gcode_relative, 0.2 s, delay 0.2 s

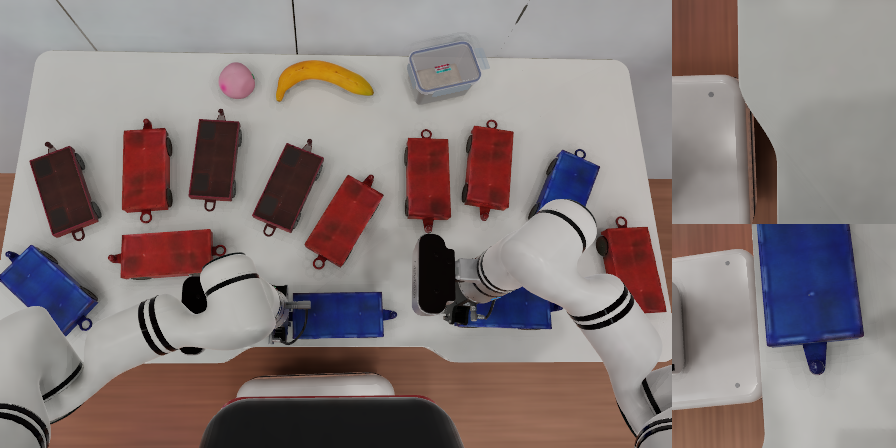R 223 -209 82, -9 9 -99, 99 -7 -10, 21. L 207 50 38, 0 -9 -100, 100 -2 0, 21. Camera 149 -8 858, 25 -3 -97, -2 -100 3

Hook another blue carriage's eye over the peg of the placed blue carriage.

T1 G91 G1 X-2.1 Y7.6 Z1.6 A-0.2 B0.5 C-0.1 S0.0
T2 G91 G1 X0.0 Y0.0 Z0.0 A0.0 B0.0 C0.0 S0.0
